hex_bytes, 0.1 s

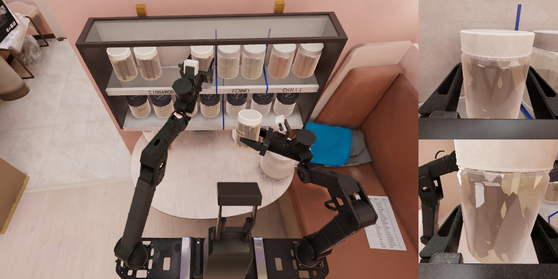R 108 692 493, -92 -7 39, 34 37 86, 79. L -41 568 741, 26 -26 93, 96 0 -27, 79. Camera 1320, -2 82 57, 100 3 0

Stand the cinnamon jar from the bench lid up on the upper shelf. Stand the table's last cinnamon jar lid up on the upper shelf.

8008008008008008009F68008008008008008008ED
